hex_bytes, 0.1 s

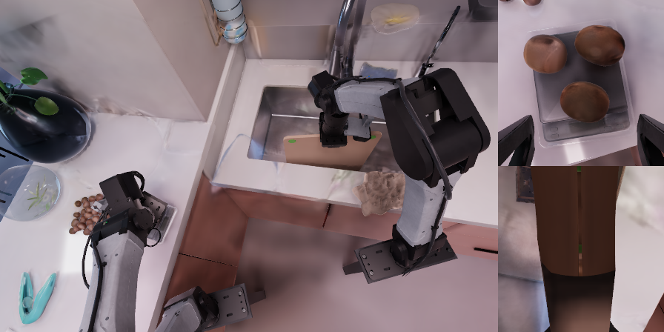R 108 733 390, -1 100 7, -5 7 -100, 9. L -400 624 156, -47 84 25, 47 0 88, 69. Camera 1080, -17 90 40, 98 19 0

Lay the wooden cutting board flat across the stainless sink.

8BB8037DB80780B7D3FED8008008008008008004F1
